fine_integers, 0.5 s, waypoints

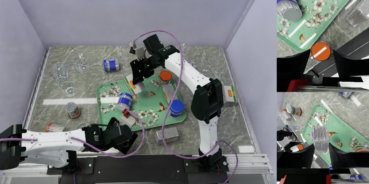R 371 6 160, 12 64 -76, 70 -59 -40, 49. L 106 76 72, 49 -39 -78, -63 -78 -1, 84. Camera -180 23 962, 51 -2 -86, -2 -100 2
37080,628,15999,-23209,-9008,-4888,4860,10597,7644,7226,26188,-9247,9237,8432

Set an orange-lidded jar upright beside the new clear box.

36335,-5407,15307,-27636,-6178,-3237,522,10612,7581,7187,26154,-9222,9259,8480
